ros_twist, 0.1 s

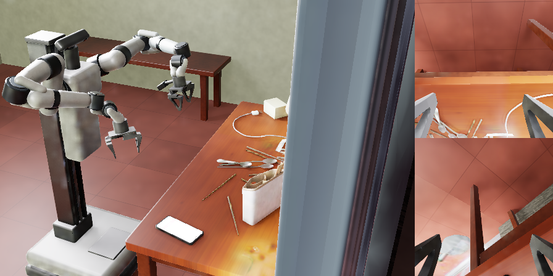R 360 -147 99, 20 -8 -98, 74 67 10, 90. L 415 246 153, 18 1 -98, 0 100 1, 89. Base. Camera 1371 -1602 1133, -36 80 -49, 91 41 0

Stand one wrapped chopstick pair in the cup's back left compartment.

right_twist: {linear: {x: 0.012, y: 0.032, z: 0.152}, angular: {x: -0.28, y: -0.28, z: 0.97}}
right_gripper: {position: 0.089}
left_twist: {linear: {x: 0.012, y: 0.011, z: 0.028}, angular: {x: 0.01, y: -0.05, z: 0.00}}
left_gripper: {position: 0.089}
cmd_vel: {linear: {x: 0.000, y: 0.000}, angular: {z: 0.00}}
